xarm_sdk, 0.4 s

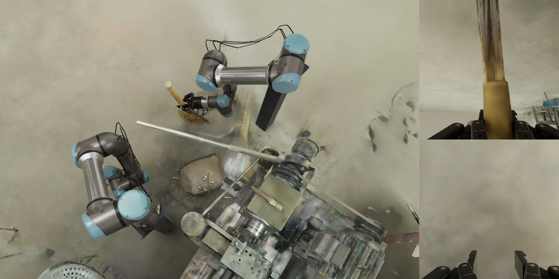R -344 -442 147, 12 20 -97, -65 76 7, 52. L -417 91 370, -73 -53 -43, 58 -81 0, 32. Camera 335 -424 2389, -21 22 -95, 72 69 0
right.set_servo_cartesian([-344.1, -441.6, 146.7, 175.8, 12.7, -140.6])
right.set_gripper_position(509)
left.set_servo_cartesian([-416.7, 91.1, 370.2, 179.6, 64.6, 35.2])
left.set_gripper_position(308)

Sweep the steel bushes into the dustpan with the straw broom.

right.set_servo_cartesian([-344.1, -441.5, 146.7, 175.8, 12.7, -140.6])
right.set_gripper_position(510)
left.set_servo_cartesian([-493.3, 156.2, 366.6, 193.9, 64.9, 40.7])
left.set_gripper_position(0)
